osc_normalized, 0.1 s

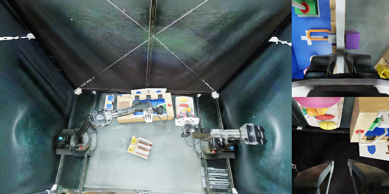R 189 -251 209, 80 4 -60, -7 100 -2, 24. L 186 4 95, 0 1 -100, -100 -10 0, 12. Camera -198 29 1249, 43 -2 -90, 2 -100 3

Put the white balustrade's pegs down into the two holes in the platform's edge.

[0.000, 0.000, 0.000, 0.000, 0.000, 0.000, 0.26, -0.005, -0.001, -0.001, 0.000, 0.000, -0.009, 0.13]
